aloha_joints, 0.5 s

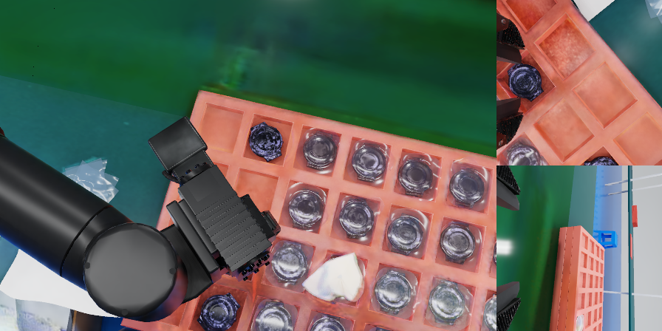R joints 1 -15 -32 -147 -15 71 35, 477 -324 156, 92 28 -29, 28 -96 -3, 82. L joints -87 36 -96 -145 170 -66 87, 279 52 48, -2 -2 -100, 73 -69 0, 43. Camera 205 19 813, 24 6 -97, 23 -97 0
[-1.522, 0.633, -1.668, -2.533, 2.972, -1.157, 1.513, 0.52, 0.024, -0.256, -0.556, -2.566, -0.269, 1.247, 0.615, 1.00]

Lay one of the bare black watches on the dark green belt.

[-1.513, 0.636, -1.681, -2.529, 2.965, -1.155, 1.499, 0.51, 0.024, -0.256, -0.556, -2.566, -0.269, 1.247, 0.615, 1.00]
